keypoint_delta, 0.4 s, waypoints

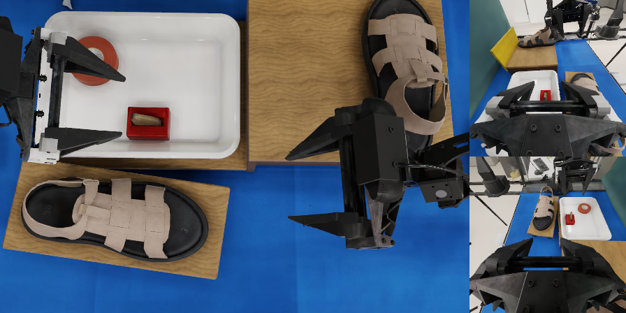R 84 576 89, -82 57 -4, -3 3 100, 65. L -137 597 193, 92 39 0, -2 4 -100, 65. Camera 777, 2 98 21, 100 -2 0

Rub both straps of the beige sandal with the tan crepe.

R419539433490503531513497530 L499548518470549494472555494
